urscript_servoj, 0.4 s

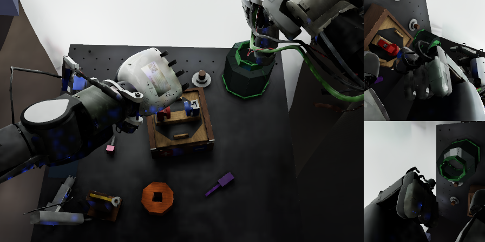R joints 1 -87 100 -27 -37 -45, 613 -169 164, -10 39 -91, -99 -9 7, 70, tips 37 120 69, 41 23 77, 23 74 2, 36 73 -13, 47 71 -29. L joints 14 -68 62 68 10 23, 500 42 123, 6 -14 -99, 73 -67 14, 36, tips 34 -103 78, 32 -39 80, 25 -73 17, 41 -70 5, 56 -67 -8. Camera 165 -14 701, 46 -1 -89, -2 -100 0
servoj([0.0210, -1.5163, 1.7392, -0.4778, -0.6490, -0.7936]) # right
rq_move(68) # right
set_thumb([0.037, 0.120, 0.069]) # right
set_index([0.041, 0.023, 0.077]) # right
set_middle([0.023, 0.074, 0.002]) # right
set_ring([0.036, 0.073, -0.013]) # right
set_little([0.047, 0.071, -0.029]) # right
servoj([0.2481, -1.1897, 1.0752, 1.1838, 0.1770, 0.4020]) # left
rq_move(159) # left
set_thumb([0.034, -0.103, 0.078]) # left
set_index([0.032, -0.039, 0.080]) # left
set_middle([0.025, -0.073, 0.017]) # left
set_ring([0.041, -0.070, 0.005]) # left
set_little([0.056, -0.067, -0.008]) # left

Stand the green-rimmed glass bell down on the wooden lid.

servoj([-0.1022, -1.5635, 1.7418, -0.6392, -0.5038, -0.8316]) # right
rq_move(55) # right
set_index([0.041, 0.024, 0.077]) # right
servoj([0.3661, -1.0733, 1.1312, 1.1735, -0.2798, 0.5909]) # left
rq_move(143) # left
set_thumb([0.034, -0.102, 0.077]) # left
